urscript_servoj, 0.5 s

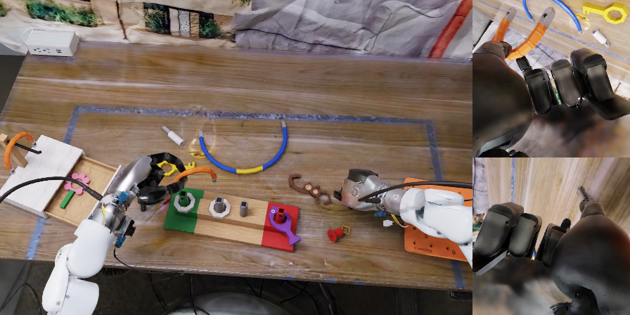R joints -50 -62 -13 -101 -94 45 -10, 533 -296 54, 46 -20 -87, -40 -92 0, 26, tips 0 -143 243, -1 -179 243, 9 -146 145, 33 -145 138, 48 -147 128. L joints 82 18 -2 -132 25 12 -20, 481 120 204, 30 -81 -50, 94 35 0, 10, tips -33 158 228, -33 177 228, -13 155 133, 7 158 128, 24 168 121. Camera -8 -32 1105, 51 4 -86, 8 -100 0
servoj([-0.8703, -1.0884, -0.2213, -1.7603, -1.6473, 0.7933, -0.1677]) # right
rq_move(184) # right
set_thumb([0.000, -0.143, 0.243]) # right
set_index([-0.001, -0.179, 0.243]) # right
set_middle([0.009, -0.146, 0.145]) # right
set_ring([0.033, -0.145, 0.138]) # right
set_little([0.048, -0.147, 0.128]) # right
servoj([1.4376, 0.3096, -0.0358, -2.2976, 0.4314, 0.2054, -0.3425]) # left
rq_move(227) # left
set_thumb([-0.033, 0.158, 0.228]) # left
set_index([-0.033, 0.177, 0.228]) # left
set_middle([-0.013, 0.155, 0.133]) # left
set_ring([0.007, 0.158, 0.128]) # left
set_little([0.024, 0.168, 0.121]) # left

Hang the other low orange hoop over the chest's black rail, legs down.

rq_move(176) # right
servoj([1.5036, 0.2441, -0.1151, -2.3684, 0.4693, 0.3042, -0.2706]) # left
rq_move(255) # left
set_index([-0.033, 0.177, 0.227]) # left
